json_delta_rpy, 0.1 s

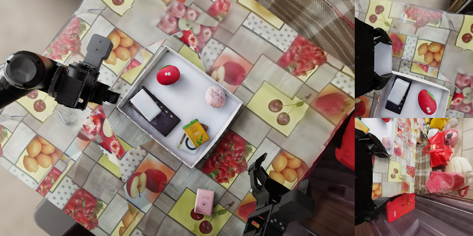R 471 -227 204, 83 11 -55, 14 -99 1, 107. L 301 258 70, 6 -2 -100, 31 -95 3, 84. Camera 372 33 937, 2 1 -100, 65 -76 0

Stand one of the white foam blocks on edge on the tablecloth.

{"left": {"position": {"x": -2.9, "y": 5.1, "z": -4.8}, "rotation": {"roll": -1.3, "pitch": 4.0, "yaw": 0.4}, "grip": 0.69}}
